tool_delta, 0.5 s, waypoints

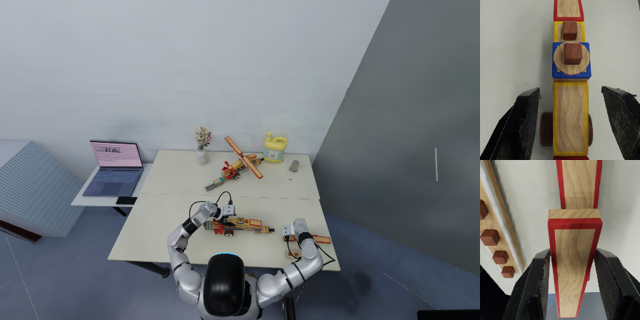R 318 1008 312, 24 97 -3, 10 1 99, 31. L -36 914 369, 71 70 -3, -4 -1 -100, 51. Camera 1066, 0 76 65, 100 1 0

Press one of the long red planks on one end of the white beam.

R456443504500498501469 L500500500500500500501
